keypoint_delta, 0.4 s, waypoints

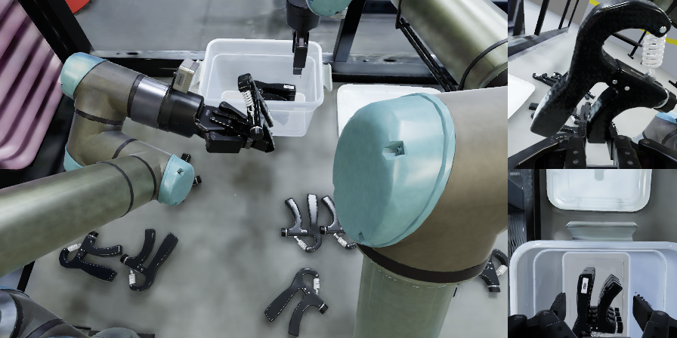R 96 562 611, 0 100 0, -7 0 -100, 74. L 1 457 305, 93 31 -20, -6 -41 -91, 25. Camera 765, -2 88 48, 100 2 0

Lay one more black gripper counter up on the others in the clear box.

R500500500500500496501500505 L498486500502504521502478478
